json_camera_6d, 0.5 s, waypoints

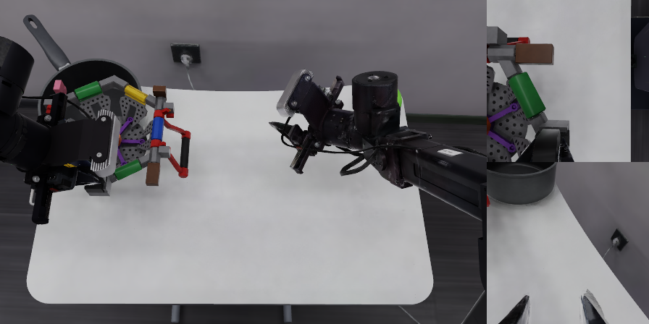R 65 -78 797, -75 -21 63, 46 -85 25, 33. L -206 17 644, 44 34 83, 0 92 -38, 12. Camera 841, 2 -42 -91
{"right": {"position": [0.065, -0.078, 0.797], "rotation": [-0.480, -0.478, -0.736, 0.458, -0.852, 0.255], "gripper": 0.033}, "left": {"position": [-0.206, 0.017, 0.644], "rotation": [0.898, -0.168, -0.407, 0.000, 0.924, -0.382], "gripper": 0.012}}

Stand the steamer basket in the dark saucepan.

{"right": {"position": [0.029, -0.086, 0.793], "rotation": [-0.444, -0.079, -0.893, 0.242, -0.970, -0.034], "gripper": 0.034}, "left": {"position": [-0.201, 0.010, 0.639], "rotation": [0.880, -0.148, -0.452, -0.024, 0.936, -0.352], "gripper": 0.000}}
